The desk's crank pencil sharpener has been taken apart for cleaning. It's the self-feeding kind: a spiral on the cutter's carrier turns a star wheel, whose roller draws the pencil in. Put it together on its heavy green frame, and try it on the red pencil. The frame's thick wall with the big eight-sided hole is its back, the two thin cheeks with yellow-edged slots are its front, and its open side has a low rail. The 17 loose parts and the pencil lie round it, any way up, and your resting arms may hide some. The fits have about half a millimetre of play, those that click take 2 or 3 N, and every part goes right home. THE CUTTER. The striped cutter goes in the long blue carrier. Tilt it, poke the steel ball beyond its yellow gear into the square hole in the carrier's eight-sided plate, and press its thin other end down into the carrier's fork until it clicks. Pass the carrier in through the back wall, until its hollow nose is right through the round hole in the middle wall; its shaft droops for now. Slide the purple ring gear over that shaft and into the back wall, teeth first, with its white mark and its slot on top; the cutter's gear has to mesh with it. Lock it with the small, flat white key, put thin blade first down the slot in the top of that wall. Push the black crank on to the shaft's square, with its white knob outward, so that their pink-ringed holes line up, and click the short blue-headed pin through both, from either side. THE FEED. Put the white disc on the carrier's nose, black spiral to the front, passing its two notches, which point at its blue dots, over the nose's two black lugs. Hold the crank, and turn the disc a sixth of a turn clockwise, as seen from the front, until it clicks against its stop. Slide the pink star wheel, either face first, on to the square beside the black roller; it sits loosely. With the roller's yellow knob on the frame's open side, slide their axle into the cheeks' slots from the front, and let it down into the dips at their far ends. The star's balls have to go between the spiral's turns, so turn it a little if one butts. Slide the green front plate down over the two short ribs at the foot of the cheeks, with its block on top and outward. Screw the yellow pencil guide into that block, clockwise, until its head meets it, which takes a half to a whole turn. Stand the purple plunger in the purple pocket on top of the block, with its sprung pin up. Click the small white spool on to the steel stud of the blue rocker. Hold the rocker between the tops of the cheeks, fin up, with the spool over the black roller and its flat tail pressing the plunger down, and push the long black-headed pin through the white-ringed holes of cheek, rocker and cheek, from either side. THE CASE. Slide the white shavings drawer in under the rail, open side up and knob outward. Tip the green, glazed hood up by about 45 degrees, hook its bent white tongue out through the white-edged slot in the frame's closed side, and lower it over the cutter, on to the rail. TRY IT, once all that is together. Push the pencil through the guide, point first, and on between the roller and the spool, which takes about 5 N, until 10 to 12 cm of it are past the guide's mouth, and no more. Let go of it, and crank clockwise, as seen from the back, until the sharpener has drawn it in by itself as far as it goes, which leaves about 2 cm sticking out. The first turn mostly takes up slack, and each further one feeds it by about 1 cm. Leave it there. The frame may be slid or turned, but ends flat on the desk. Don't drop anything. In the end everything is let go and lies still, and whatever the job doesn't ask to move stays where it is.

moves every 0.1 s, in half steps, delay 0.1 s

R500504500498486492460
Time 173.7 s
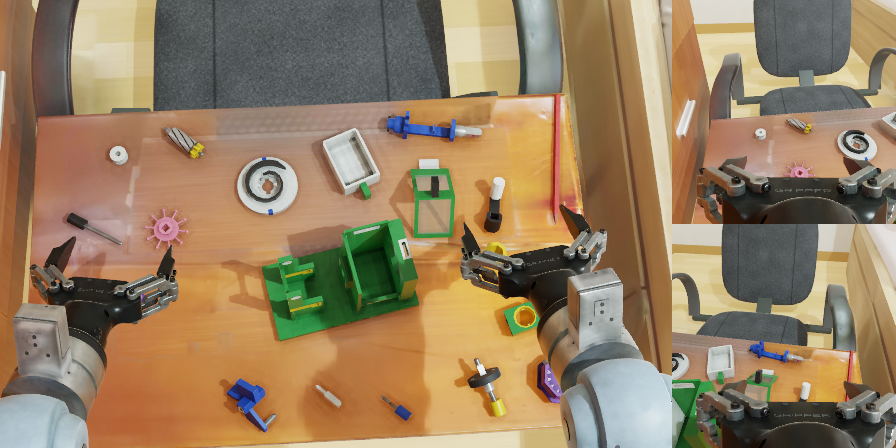C572 R548740333484559579598501520104e574685184 L446742327510560579599498489104e438686178

R500508498497472486460
R502510498495466482460e602484538
R500512498495466482466e600480544
R498512500495466480478
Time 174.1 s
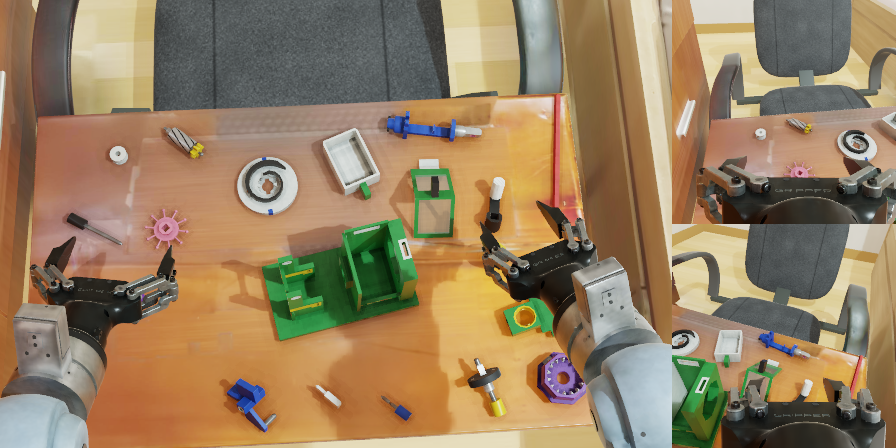C572 R548741332475563574592492538059e587683189 L446742327510560579599498489104e438686178

R500512498495466480488
R498510498495466482500
R502512498497468482500
R502512498497468482500
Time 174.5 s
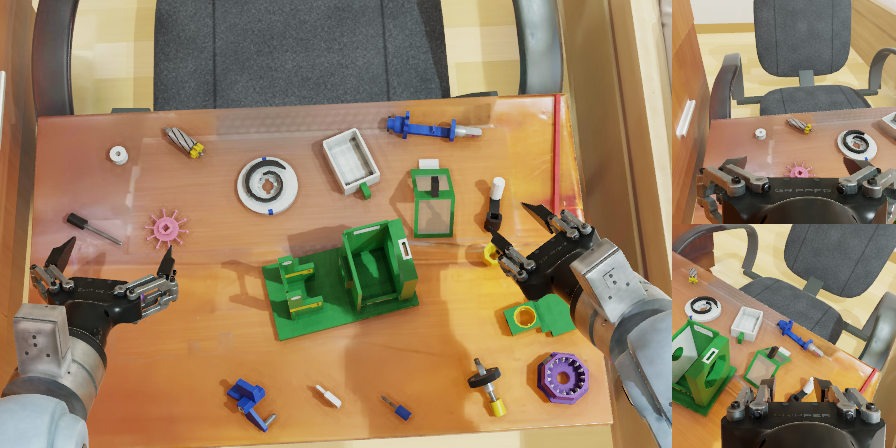C572 R548743332467569564579482559042e603678198 L446742327510560579599498489104e438686178

R500512498495466482500
R502510500495466482500
R502510500495466482500
R502512500495466482500
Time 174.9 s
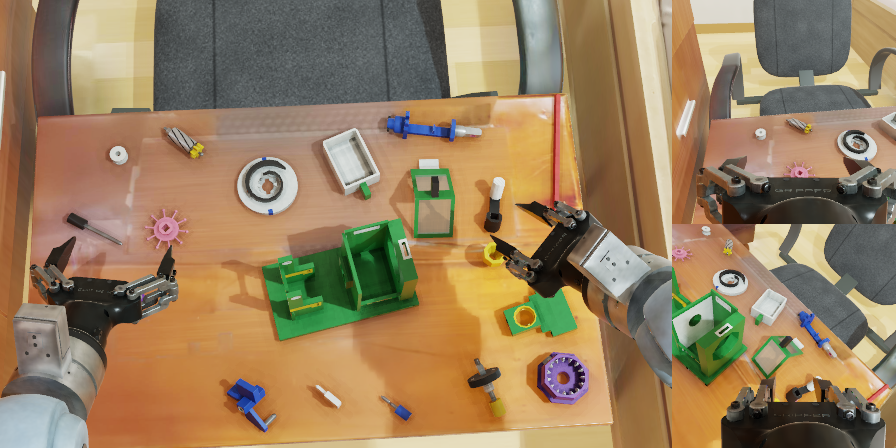C572 R548745331462576553560476577042e615673209 L446742327510560579599498489104e438686178

R502510500497466482500
R502510500497466482500
R502512498495466482500
R502510500495468482500
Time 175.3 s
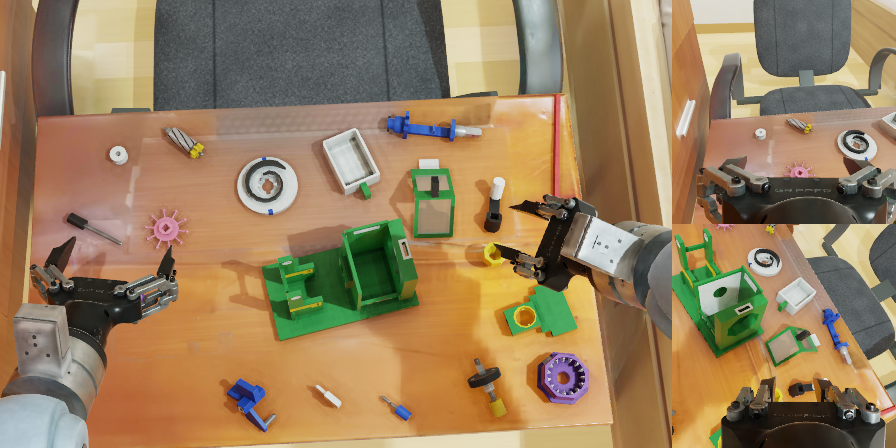C572 R548748330461582541535472589042e622668221 L446742327510560579599498489104e438686178

R502510502497468482500
R502510500497466482500
R504510500495466482500
R504510500495468480500
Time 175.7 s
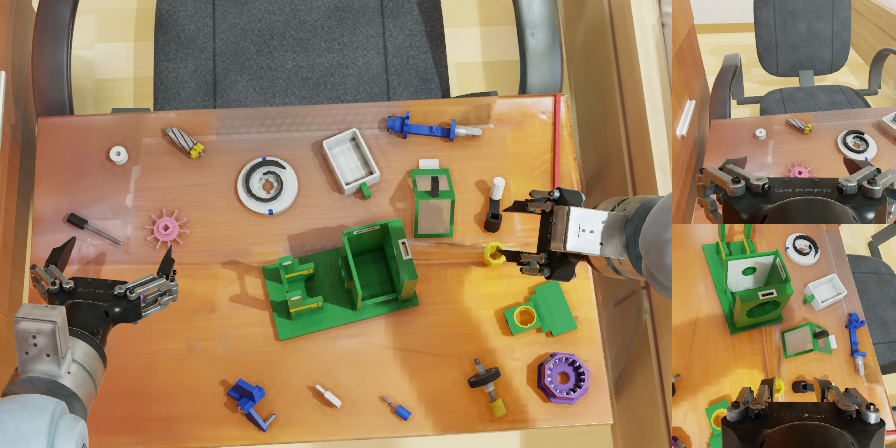C572 R548750329463588530509472596042e624665232 L446742327510560579599498489104e438686178

R502510502497468482500
R500510500495466482500
R502510500495466482500
R498508502497468484500
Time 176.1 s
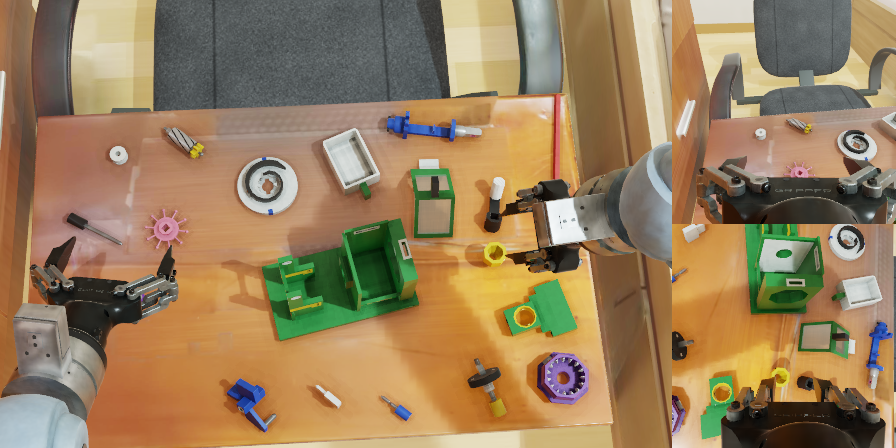C572 R549752329471594518482476595042e623664243 L446742327510560579599498489104e438686178

R500510500495468482500
R498510500495466482500
R498508502495466484500
R500510500495468482500
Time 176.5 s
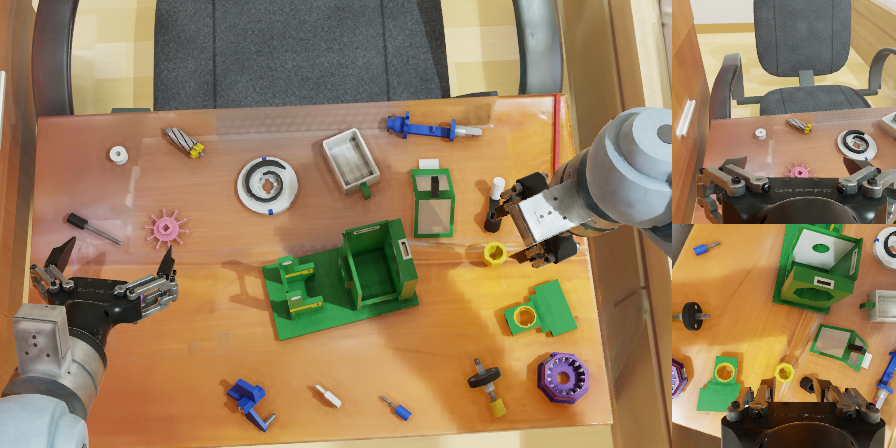C572 R549754328480597509457483589042e620664252 L446742327510560579599498489104e438686178

R500510500495468482500
R496510500495466484500
R502510500495466482500e485486551
R500510500495468482500e485482553
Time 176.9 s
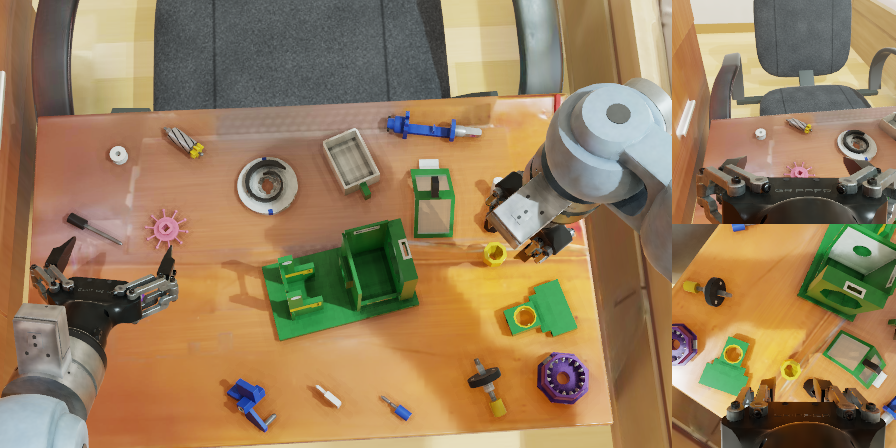C572 R549756328491600502436493576042e616665260 L446742327510560579599498489104e438686178

R502510500497466482500
R500506500499480490500
R500502500498494496500
hold
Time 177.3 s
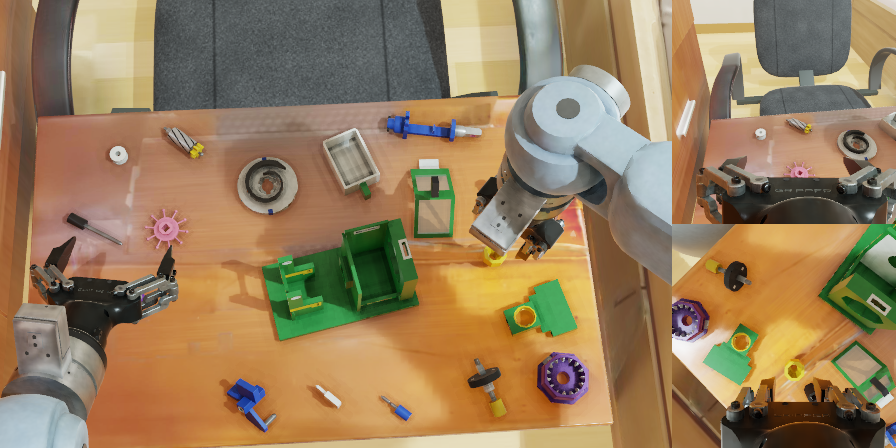C572 R549757328500600500423500564042e614663267 L446742327510560579599498489104e438686178

hold
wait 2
R496524500500502500500
R496548500500506502500
R498556494
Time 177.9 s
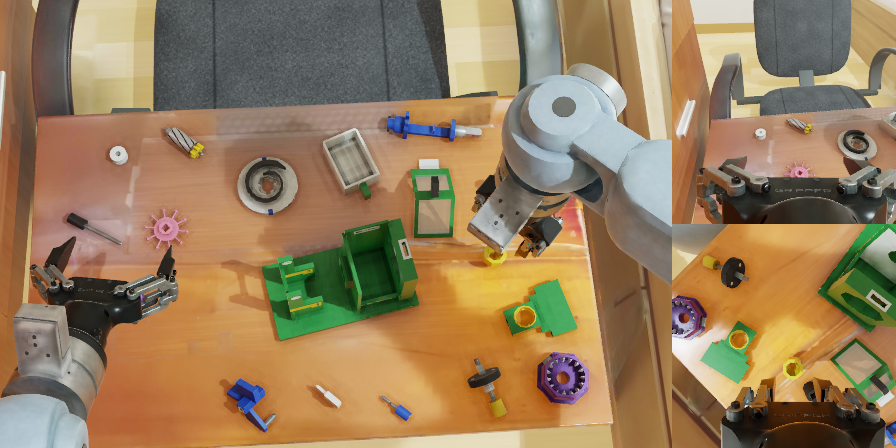C572 R549760329500600500423500564042e613664268 L446742327510560579599498489104e438686178

R502548494e494500508
R500532498e497494512
R502520502
R500508502502502500473
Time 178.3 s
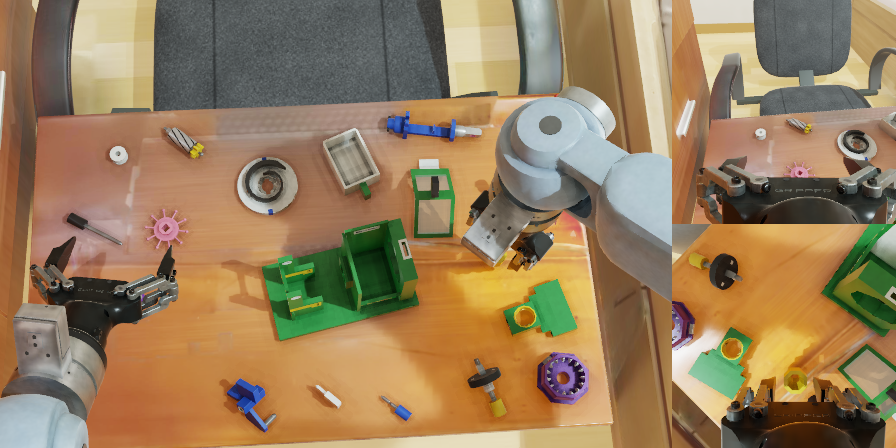C572 R549768328500600499424501566042e611665269 L446742327510560579599498489104e438686178

R498502500502502500473
R500500498500500500481
R502500500500500500490
R502500500500500500490
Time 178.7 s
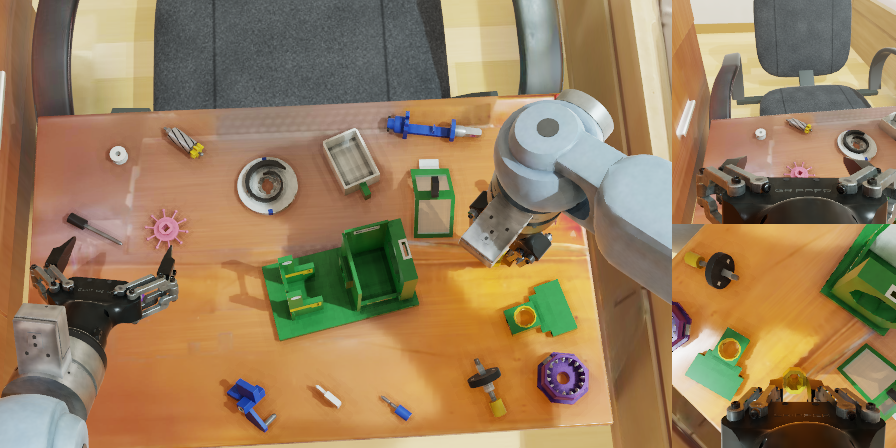C572 R549769328500600500425500566026e611665269 L446742327510560579599498489104e438686178

R502500500500500500490
R502482500
R502466500
R498454504
R496452504e517468517
R498470504e511474515
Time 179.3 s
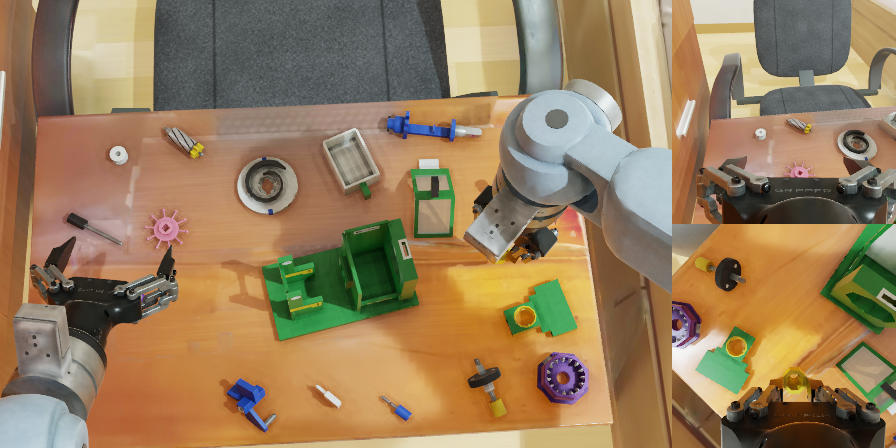C572 R549763327500600499425501566026e613663269 L446742327510560579599498489104e438686178

R500488506
hold
hold
R507480476502500492490
R515462451505500486490
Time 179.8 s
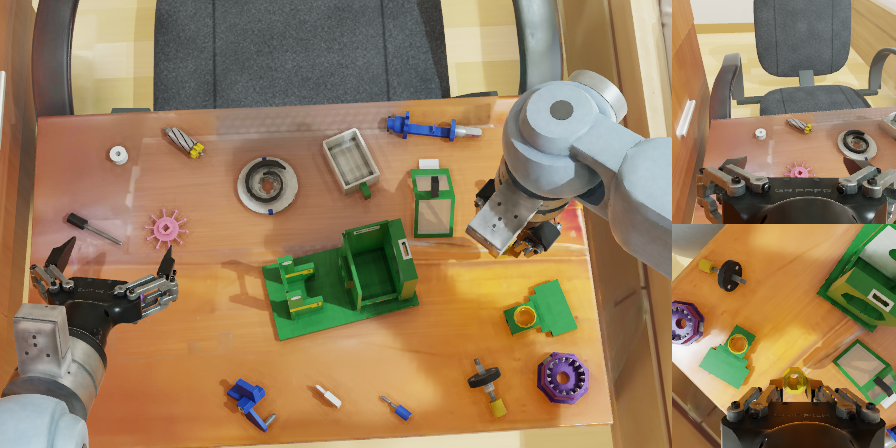C572 R550759327501600500425501566026e615659270 L446742327510560579599498489104e438686178

R514472437507500486490
R511492441507498486490e520476493
R511502445503498488490e516476503
R506498472502498494490
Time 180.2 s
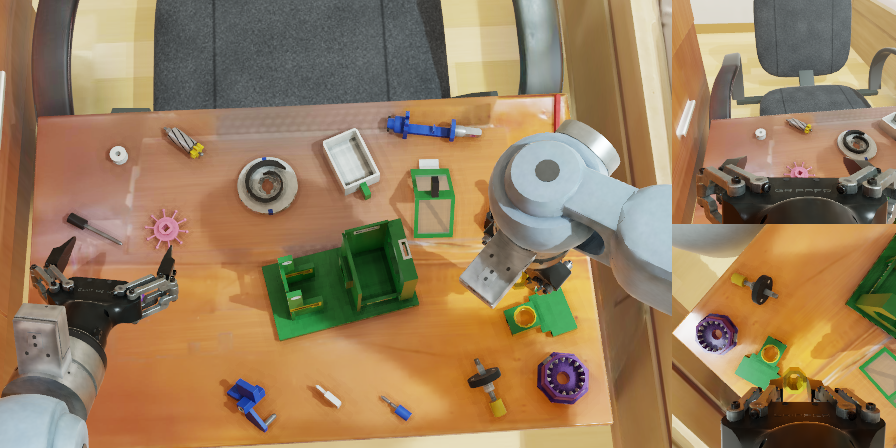C572 R553756317512599504426506567026e618657268 L446742327510560579599498489104e438686178

R505506484502500496490
R507514484502500496490
R505518478500500496490e501490510
R503514482500500496490e501484516
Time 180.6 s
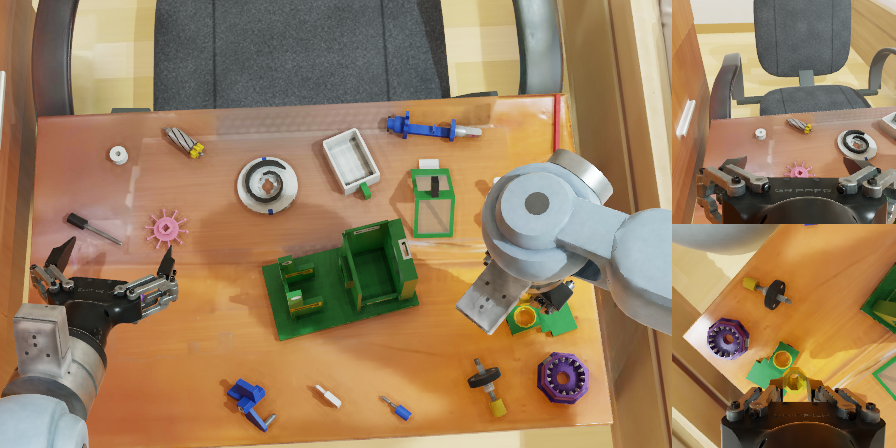C572 R555758313515599505426507567026e619655268 L446742327510560579599498489104e438686178

R505508490
R502508492502500498490
R503510490502500496490
R503512486e499492510
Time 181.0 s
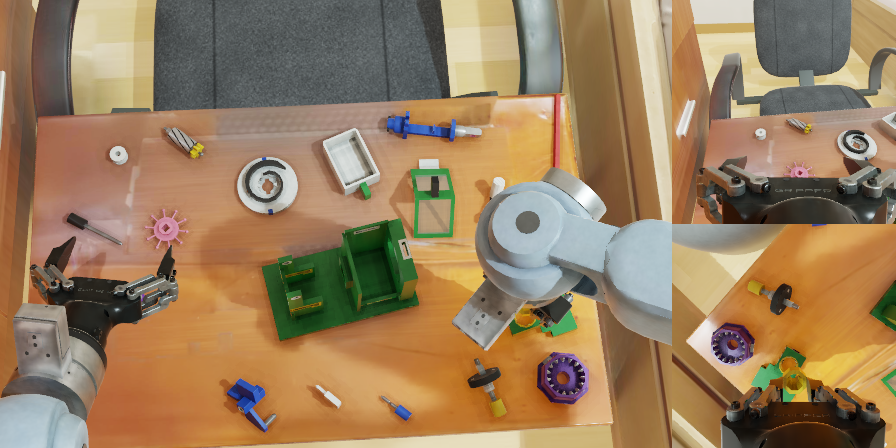C572 R556760311517598507427508567026e619653270 L446742327510560579599498489104e438686178

R499508488e499488514
hold
hold
hold
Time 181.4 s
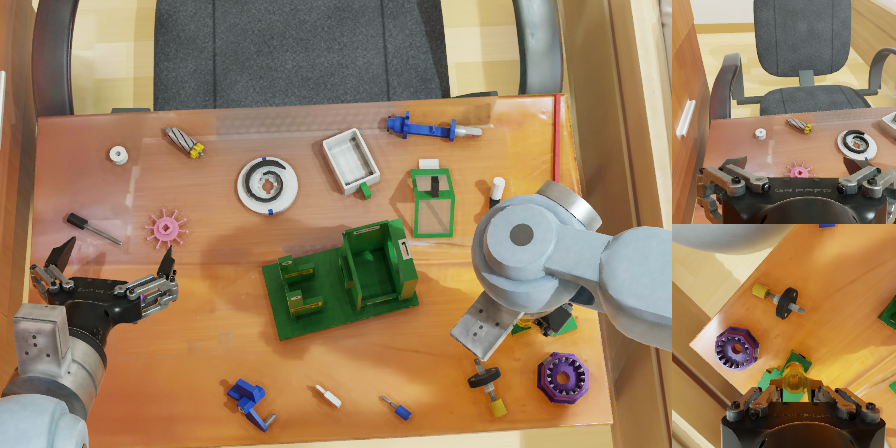C572 R556761309518598506427509567026e619652271 L446742327510560579599498489104e438686178

hold
Re499478520
Re496456542
R504498504e493446552
R504500504e487444553
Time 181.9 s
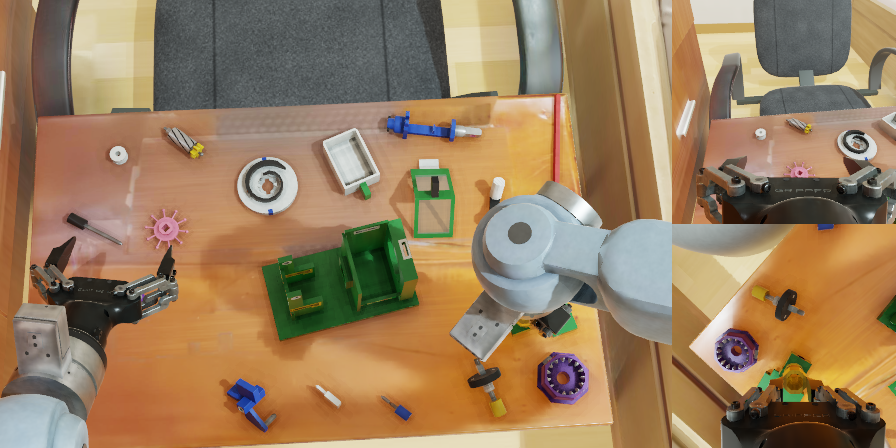C572 R556761309518598506427509568026e619649275 L446742327510560579599498489104e438686178

Re483440557
R508498504e479432559
R512498505e475428561
R514498505e468426562
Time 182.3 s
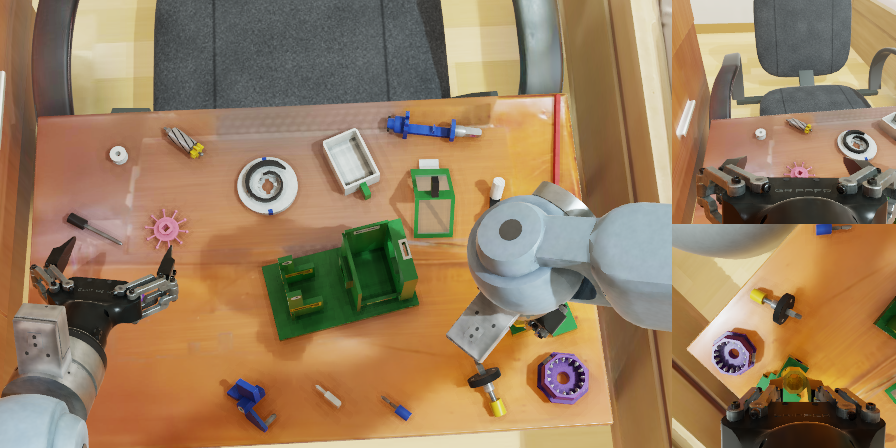C572 R554761308517598506426509567026e616639284 L446742327510560579599498489104e438686178

R516498505e465426560
R518498507e459426560
R518498507e453426557
R518498507e449426555
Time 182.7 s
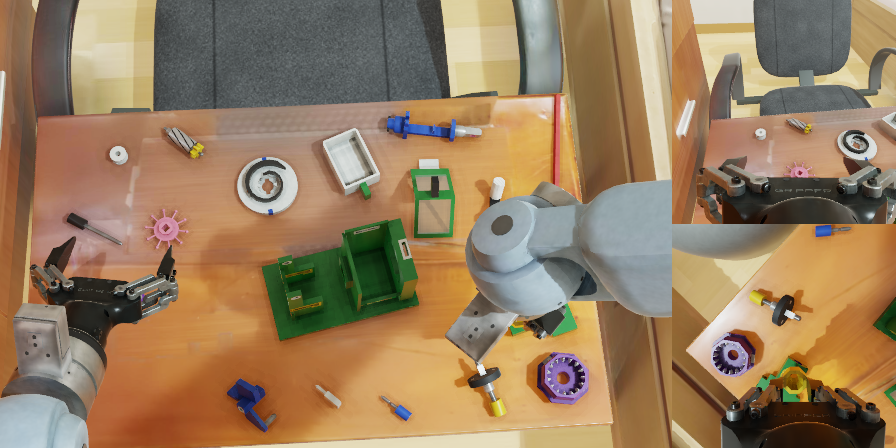C572 R554761308517598506426509566026e610629293 L446742327510560579599498489104e438686178

R518496507e445428553
R516496507e439430551
R516496507e435434548
R514496507e429436546
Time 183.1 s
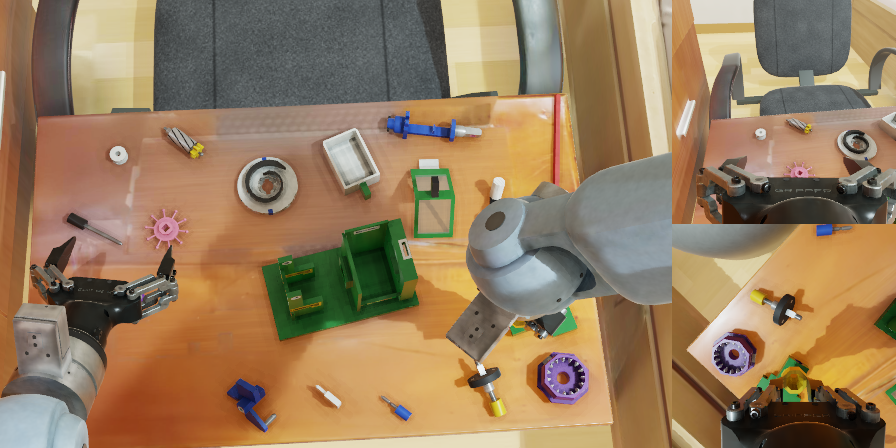C572 R554761308517598506426509567026e602619301 L446742327510560579599498489103e438686178

R516496507e426438542
R514496509e422442540
R512498507e420444536
R510496509e416448533
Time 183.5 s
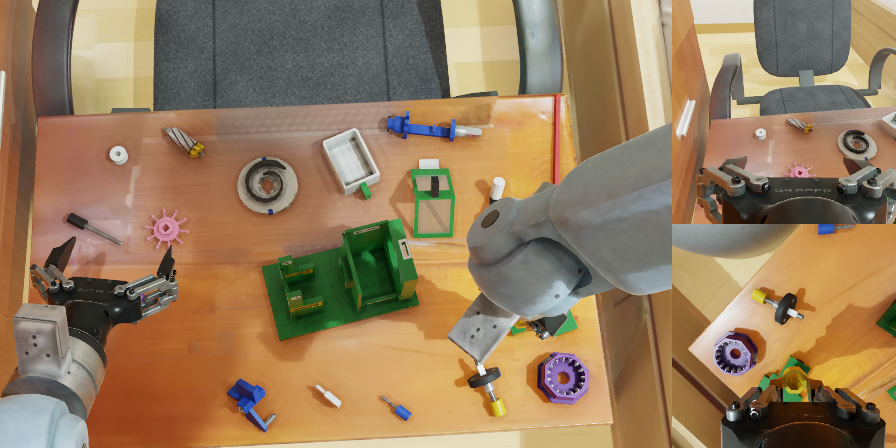C572 R555761308517598506426509567026e592611307 L446742327510560579599498489103e438686178

R512496509
R511496511
R506500504
hold
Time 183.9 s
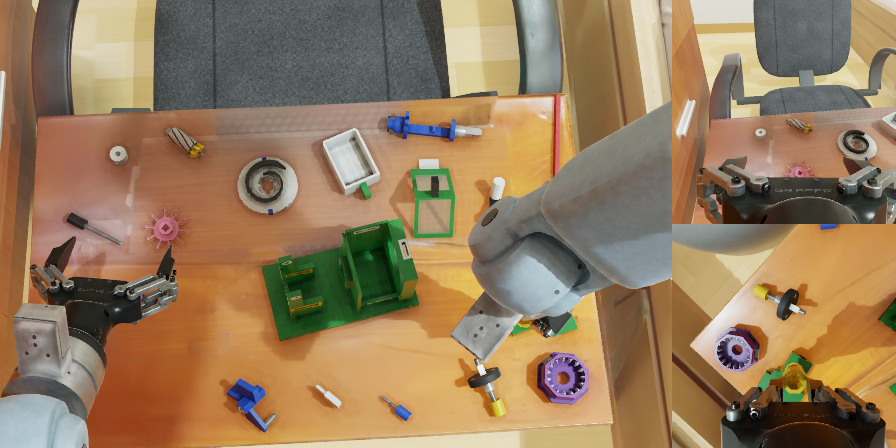C572 R556761309518598506426509567026e586607310 L446742327510560579599498489103e438686178

hold
hold
hold
hold
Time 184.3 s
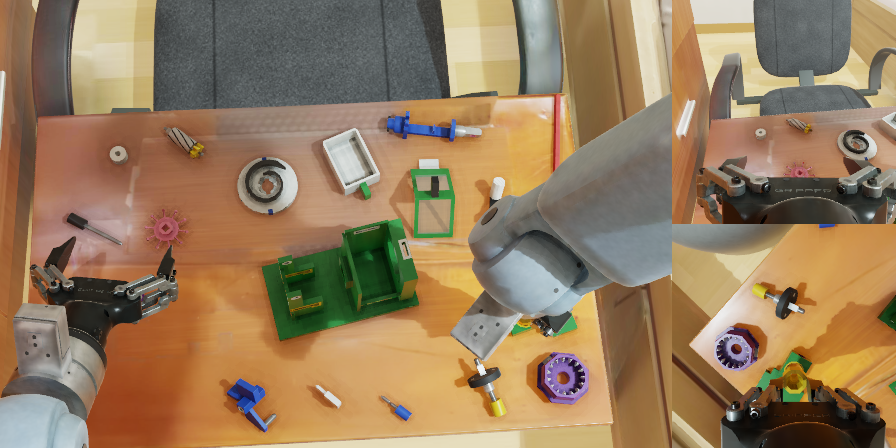C572 R556761309518598506426509567026e583606310 L446742327510560579599498489103e438686178

hold
hold
R500500500494462498490
R500500500486422493490
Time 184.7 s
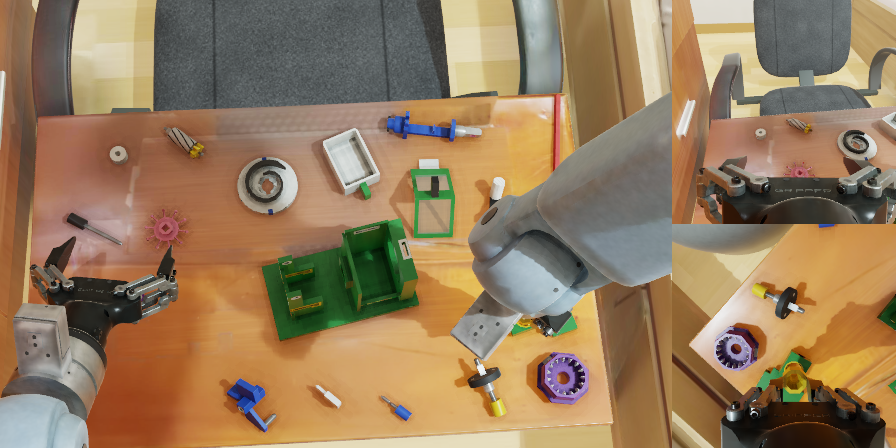C572 R556761309518598507423510563026e581605311 L446742327510560579599498489103e438686178

R504496498484408491490
R508498498484408491490e441480509
R508498496482410491490e460488504
R506500494482412491490
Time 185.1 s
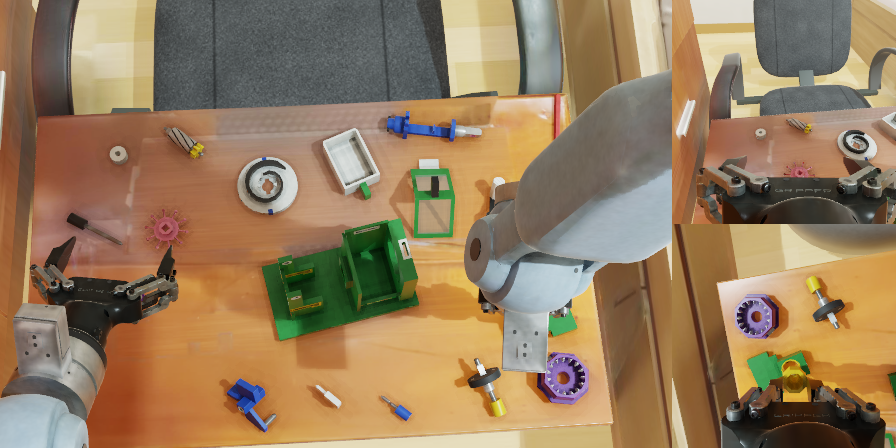C572 R555761309518598508402517501026e566600314 L446742327510560579599498489103e438686178

R504498500482410491490
R504498500482408491490e464492502
R506498502484408493490e482496499
R502500498484412493490
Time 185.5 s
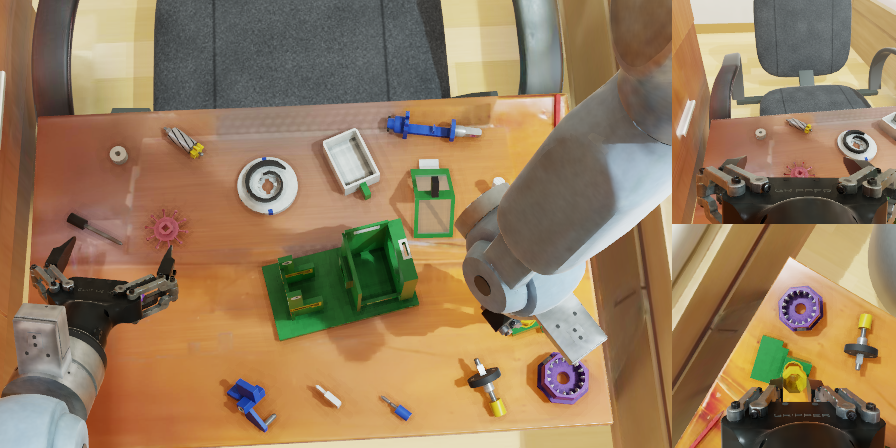C572 R555761310518598507425519437026e556598314 L446742327510560579599498489103e438686178

R504500494482410491490
R502500494482410493490e472498498
R508498496482412493490e504500500
R502500496482412493490
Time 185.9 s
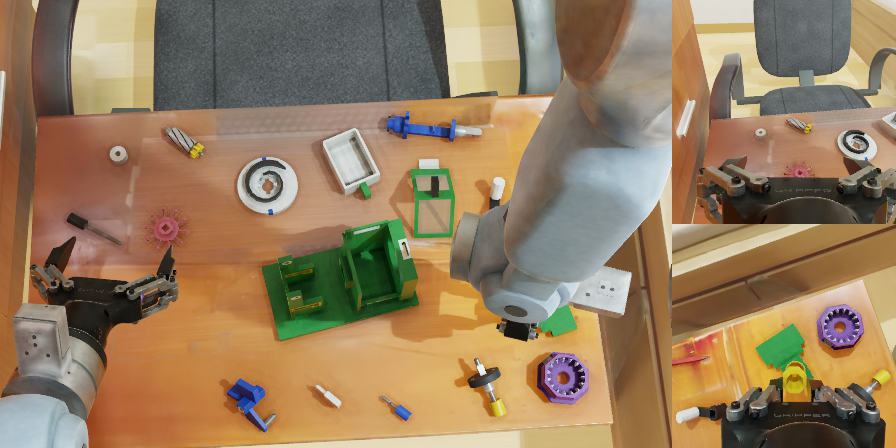C572 R555761310518598508482511402026e549597314 L446742327510560579599498489103e438686178

R500500496482412493490
R502500496482410493490e508502500
R504500496484410493490e516502501
R500500496484412493490
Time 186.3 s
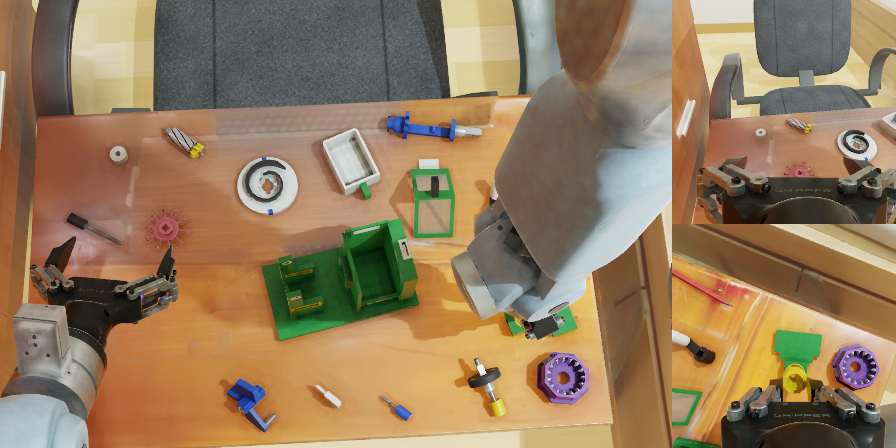C572 R556761310518598508549498413026e549597314 L446742327510560579599498489103e438686178

R499502490480412493490
R501500490480410493490e508502500
R502500496490450495490e514502501
R500500494498490500490
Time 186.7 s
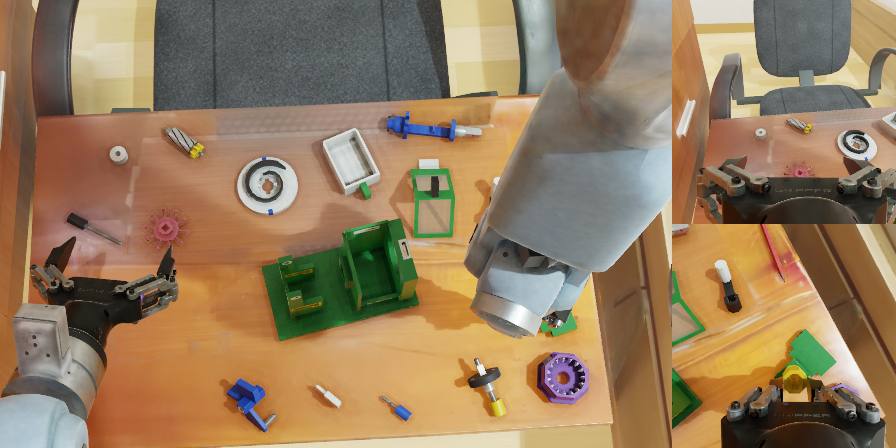C572 R556761310518598508589487456026e549597314 L446742327510560579599498489103e438686178

R498502494
R498502492
R498502494
R498502494
R498502496
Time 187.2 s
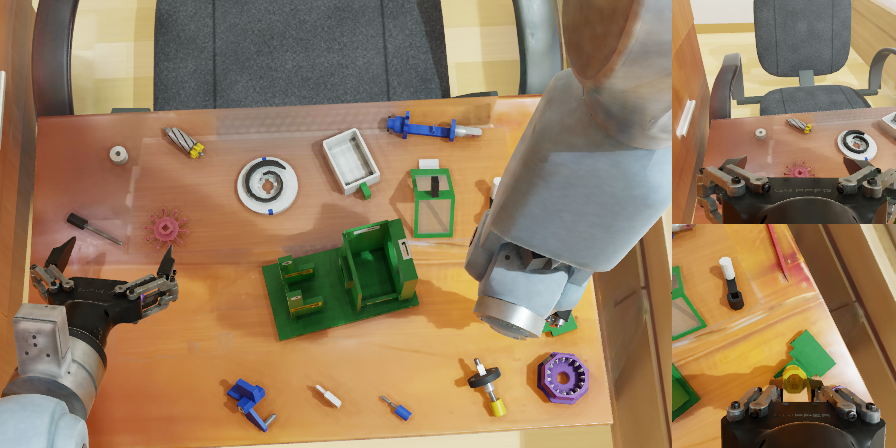C572 R556761310518598508591487460026e550597314 L446742327510560579599498489103e438686178

R500500496
hold
hold
hold
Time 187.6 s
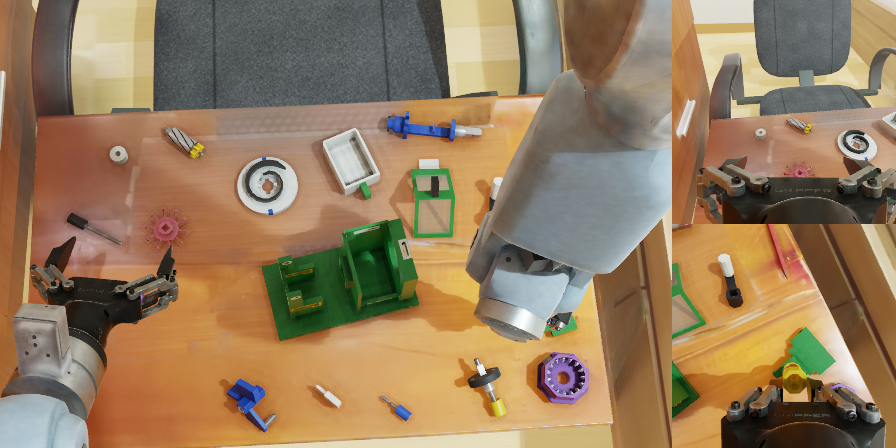C572 R556761309518598508591487460026e550597314 L446742327510560579599498489103e438686178

hold
R500502502498500500490
R500506502496500502490
R502508506e540508502
R504508504496502502490e548510503
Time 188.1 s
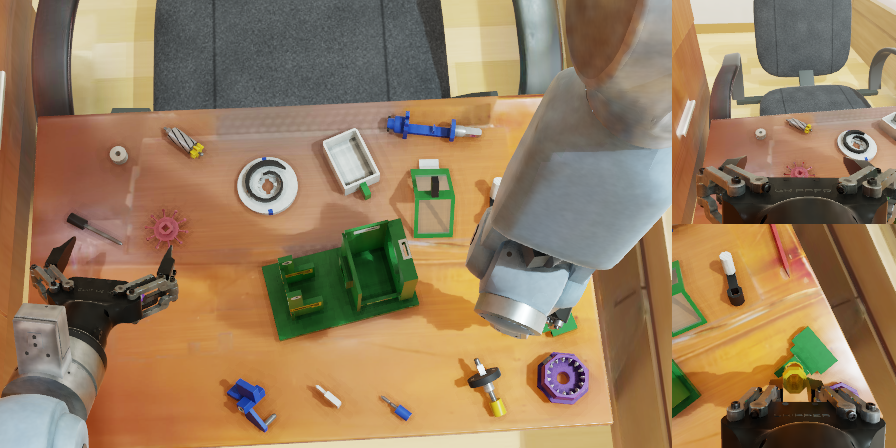C572 R555762309517598506591487460026e551597314 L446742327510560579599498489103e438686178

R498510500
R498510504
R500512500
R502512500
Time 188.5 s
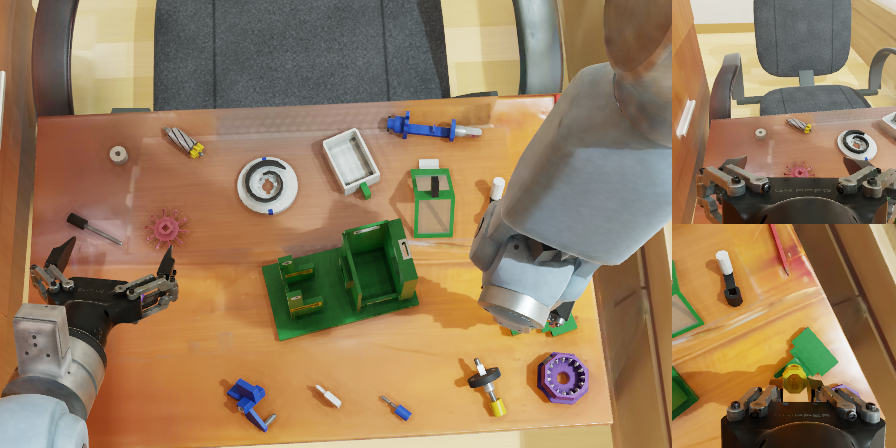C572 R556763309516599505590487459026e556599314 L446742327510560579599498489103e438686178

R502510500
R502508500
R502506500e512508501
R502506500e512506501
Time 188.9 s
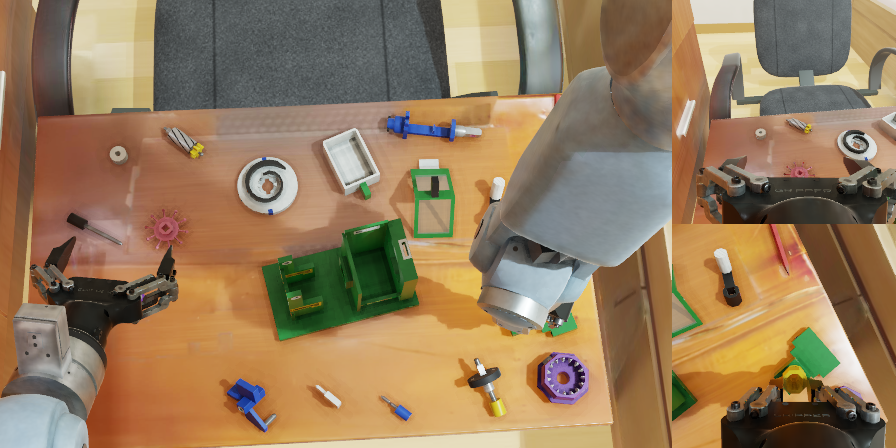C572 R556765309516599504591487460026e556601315 L446742327510560579599498489103e438686178

R502506500
R500506502
R500504502
hold
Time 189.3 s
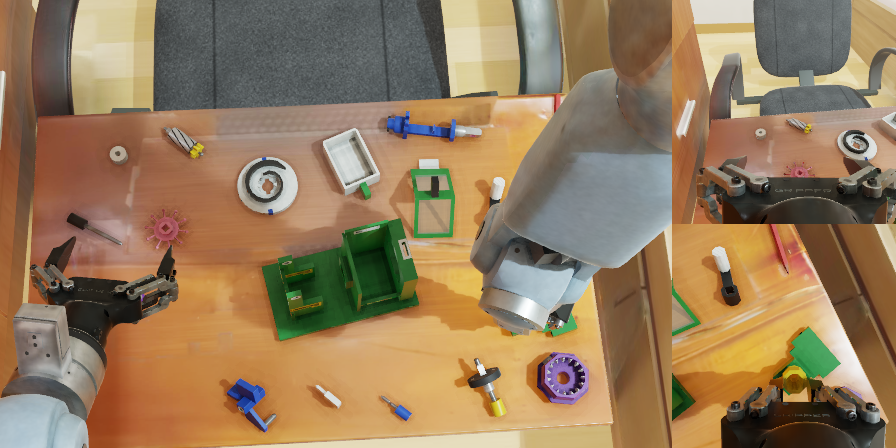C572 R556766309516599504590487459026e558602315 L446742327510560579599498489103e438686178

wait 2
R500502500
R500504498500498502490
R500504498
R500504498
R500504498
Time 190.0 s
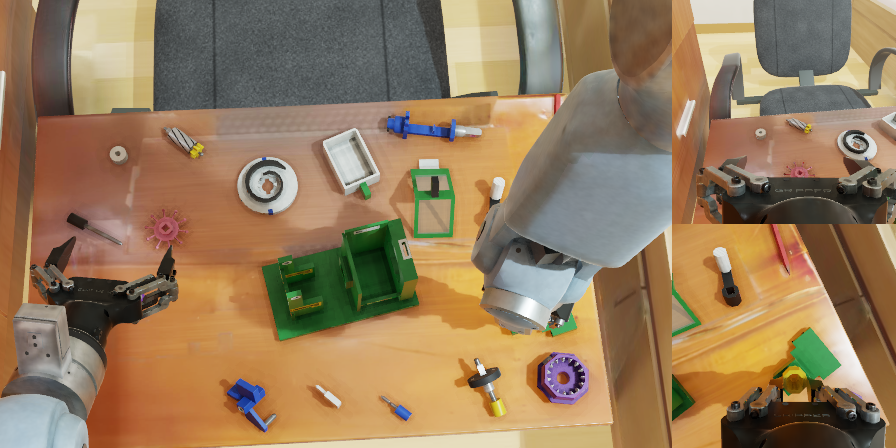C572 R556766310516599505591487460026e559602315 L446742327510560579599498489103e438686178

R500504498
R500504498
R500504498
R500504498
R500504498
R500504498
R500504498
R500504498
R500504498
R500504498
R500504498
R500504498
hold
R500502498
R500502498506532502490
R500504498512564505490
R500504498512576505490
R498504498512576505490
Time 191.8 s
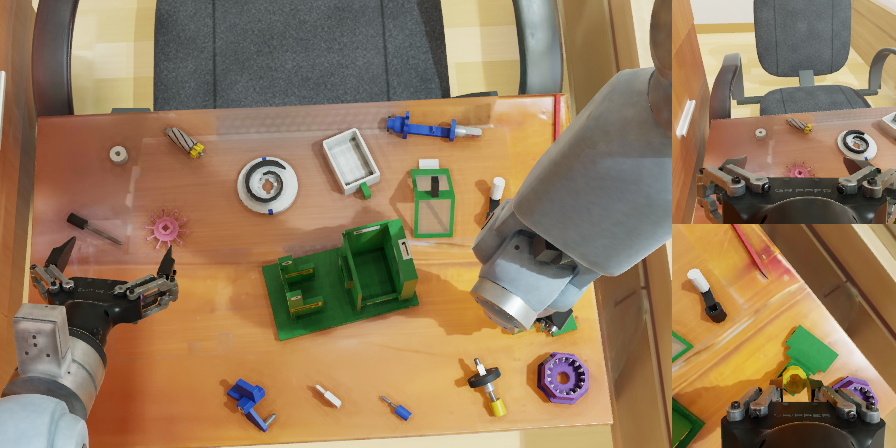C572 R556766310516599505579490440026e564603314 L446742327510560579599498489103e438686178

R498506498512576505490
R498506498512576505490
R498506498512578505490
R498508498512578505490e545528484
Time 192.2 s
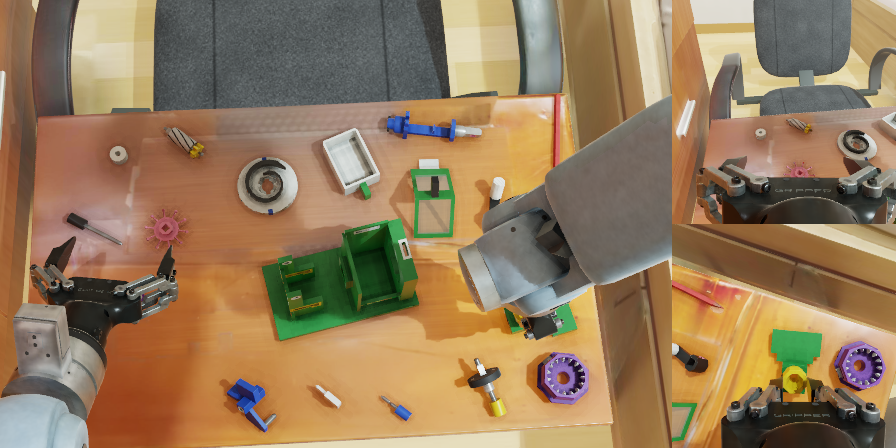C572 R556766310516599505528500404026e583610311 L446742327510560579599498489103e438686178

R498506500512576505490e529520488
R500506500514572505490
R500506500514576505490
R500506498512576505490e523520487
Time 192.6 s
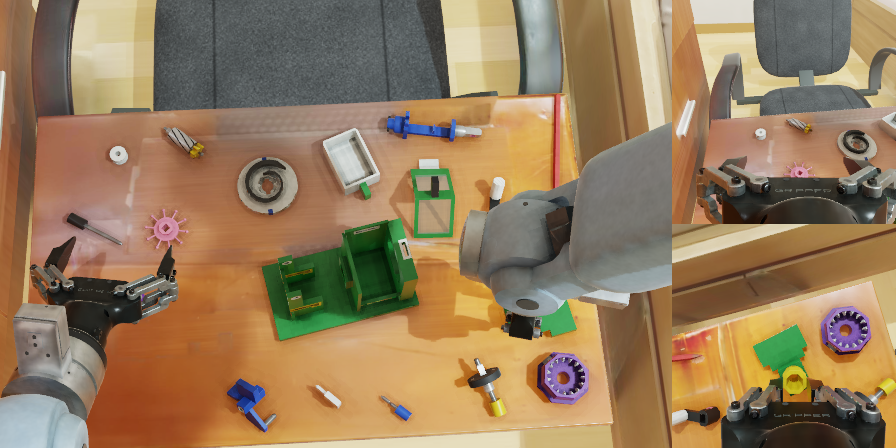C572 R556766310516599505472509404026e593615306 L446742327510560579599498489103e438686178

R500508498512576505490e502506498
R500506500512574503490
R500506500512576505490
R500506500512576505490
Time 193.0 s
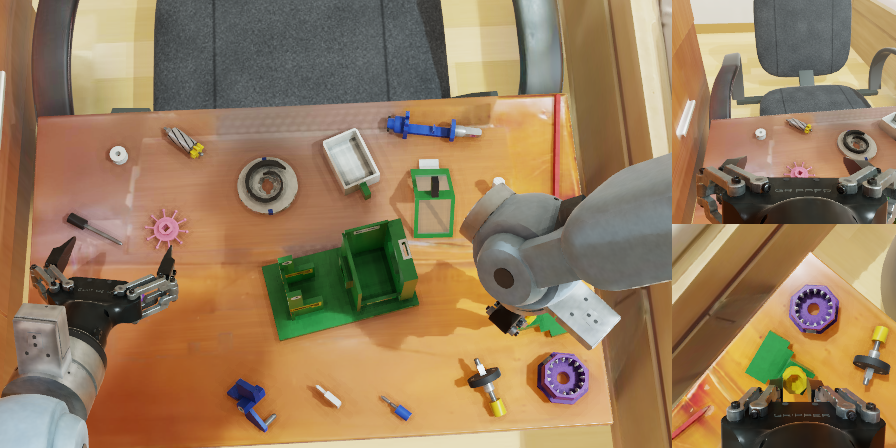C572 R556766310516599505425515435026e598619303 L446742327510560579599498489103e438686178

R502506498514576503490e523524483
R502506498514576503490e519524483
R502506498512576505490
R502506498512578505490
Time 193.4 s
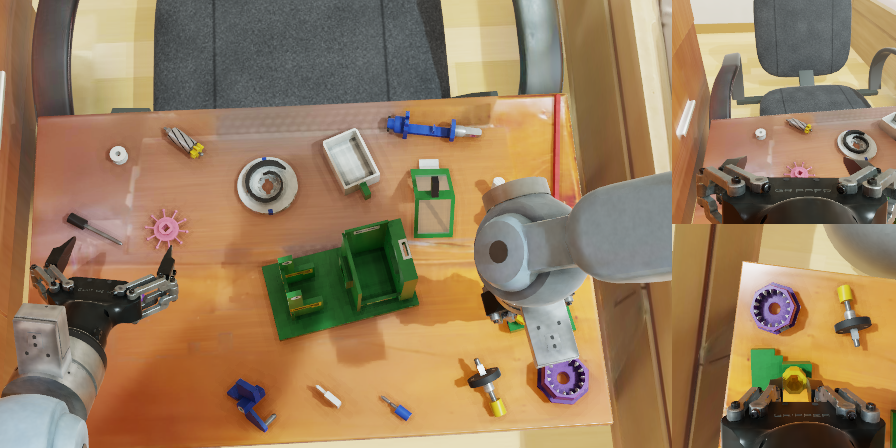C572 R556766310516599505402517487026e604624299 L446742327510560579599498489103e438686178

R502506500512578503490
R502506500512576503490
R504506498512576505490
R504506498512578505490
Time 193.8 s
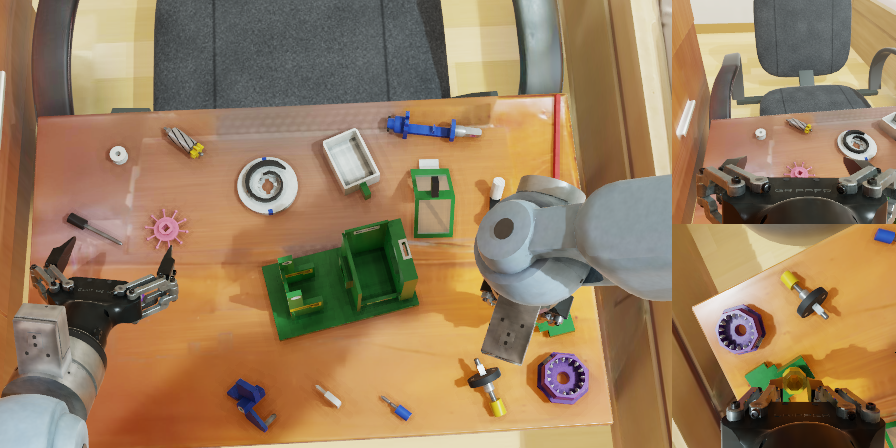C572 R556767310516599504410513543026e609630294 L446742327510560579599498489103e438686178

R504506498508544502490e511514487
R504506498502512500490e500502500
R504506498
R504506498
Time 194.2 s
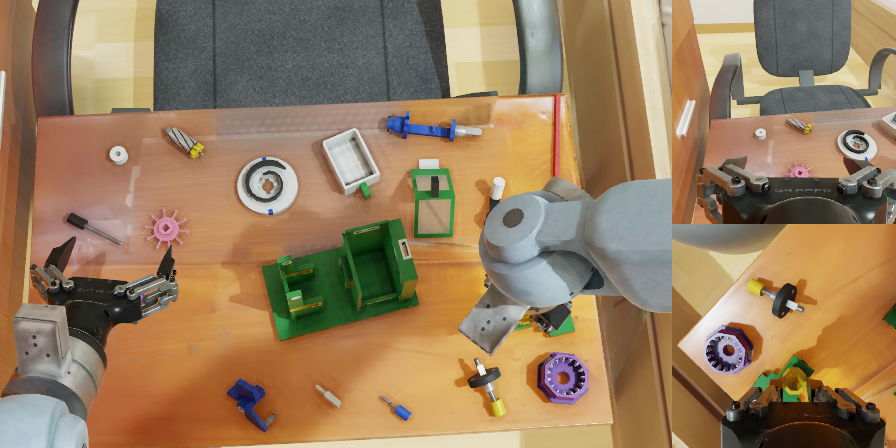C572 R556767310515599505425509566026e611632292 L446742327510560579599498489103e438686178

R504506498
R504506498
R504506498
R504506498
R504506498
R504506498
R504506498
R504506498
R504506498
R504506498e483482519
R504506498e468464536
R504506498e460456544
R504506498e456456542
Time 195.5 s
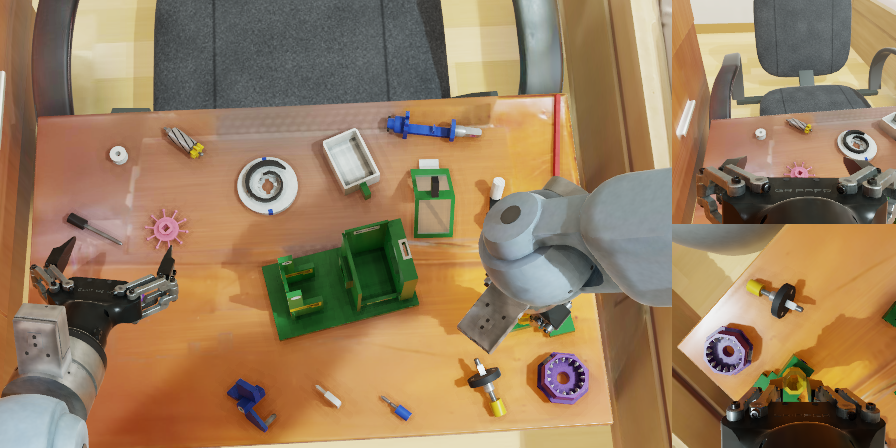C572 R556767310515599504426509566026e607627296 L446742327510560579599498489103e438686178

R504506498e452458539
R504506498e450460537
R504506498e446462535
R504506498e444464533
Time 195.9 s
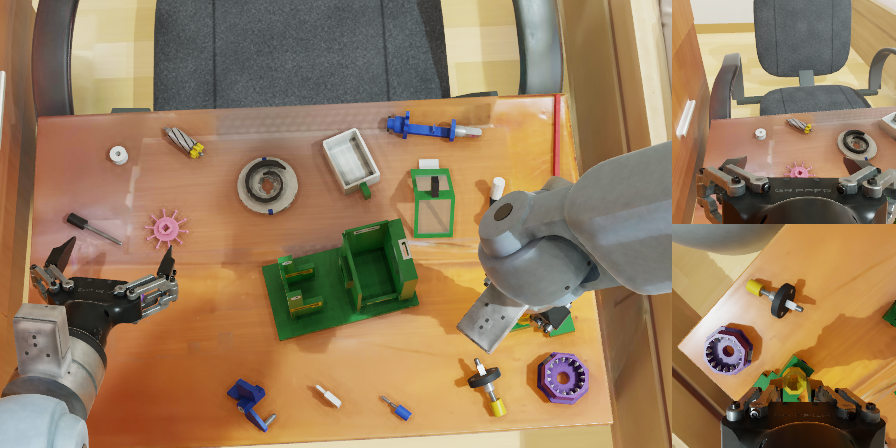C572 R556767310515599504426509567026e598619303 L446742327510560579599498489103e438686178

R504506498e442466531
R504506498e438470527
R504506498e437472525
R504506498e435474522
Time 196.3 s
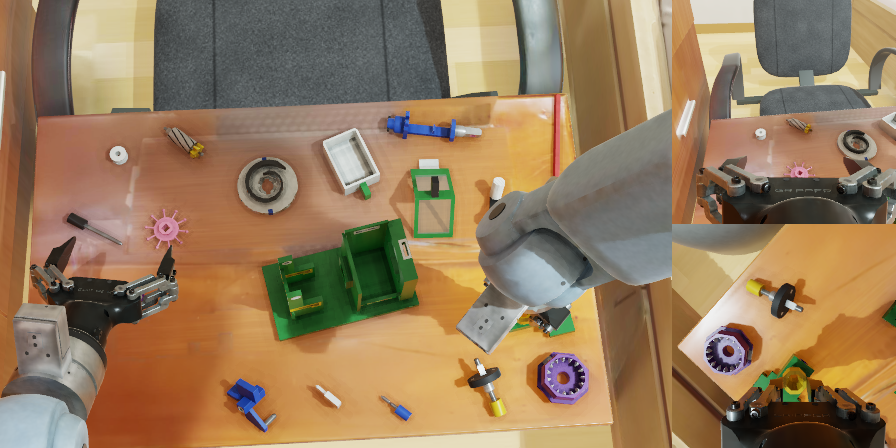C572 R556767310516599504426509567026e586611309 L446742327510560579599498489103e438686178

R504506498e433476520
R504506498e431480518
R504506498
R504506498
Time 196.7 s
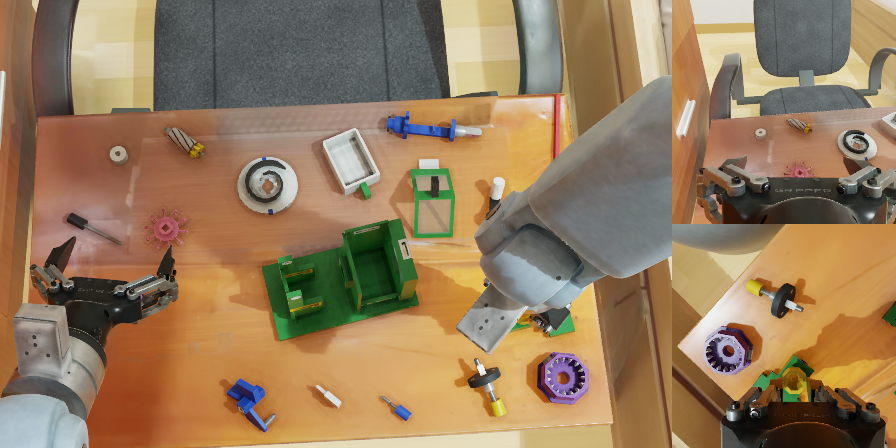C572 R556767310516599504425509566026e574606313 L446742327510560579599498489103e438686178

R504506498
R504506496
R504506498
R504506498
R504506496
R504506496
R504506498
R504506498
R504506496
R504506496
R504506498
R504504498
R504502500
R504502500506532500490
R504502500510566503490
R502504500512578505490e581534476
